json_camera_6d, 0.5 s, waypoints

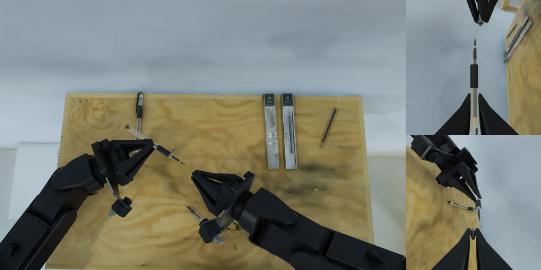R -8 78 691, -79 -47 39, 21 -81 -55, 7. L -105 21 727, 90 -44 -4, 22 37 90, 10. Camera 826, -1 -23 -97
{"right": {"position": [-0.008, 0.078, 0.691], "rotation": [-0.569, 0.353, -0.743, 0.212, -0.809, -0.548], "gripper": 0.007}, "left": {"position": [-0.105, 0.021, 0.727], "rotation": [0.386, 0.816, -0.430, 0.220, 0.371, 0.902], "gripper": 0.010}}

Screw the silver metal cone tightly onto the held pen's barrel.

{"right": {"position": [-0.009, 0.075, 0.691], "rotation": [-0.568, 0.354, -0.743, 0.211, -0.810, -0.548], "gripper": 0.000}, "left": {"position": [-0.105, 0.021, 0.728], "rotation": [0.387, 0.816, -0.430, 0.220, 0.371, 0.902], "gripper": 0.000}}
